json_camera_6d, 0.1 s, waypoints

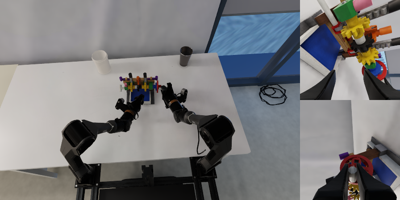R 76 -64 978, -33 -62 71, 0 76 65, 13. L -57 -3 989, 34 -57 75, 42 -62 -66, 50. Camera 979, -3 -49 -87
{"right": {"position": [0.076, -0.064, 0.978], "rotation": [0.943, -0.217, 0.251, 0.000, 0.757, 0.653], "gripper": 0.013}, "left": {"position": [-0.057, -0.003, 0.989], "rotation": [-0.840, -0.542, -0.024, 0.420, -0.621, -0.661], "gripper": 0.050}}

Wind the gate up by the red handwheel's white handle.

{"right": {"position": [0.076, -0.051, 0.991], "rotation": [0.943, -0.231, 0.241, 0.020, 0.761, 0.648], "gripper": 0.011}, "left": {"position": [-0.058, -0.004, 0.989], "rotation": [-0.839, -0.543, -0.021, 0.419, -0.623, -0.661], "gripper": 0.050}}
